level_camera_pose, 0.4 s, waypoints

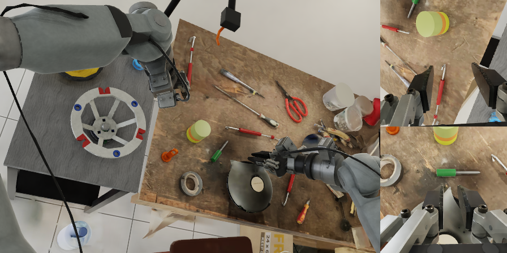R 591 783 271, -35 88 31, 66 0 75, 19. L 340 771 402, 57 82 5, -80 57 -15, 43. Camera 926, 42 84 35, 90 -44 0
R648696318465588531566500575019 L585693351557582505420557485043

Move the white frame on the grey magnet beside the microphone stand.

L574690353556583497431546444042
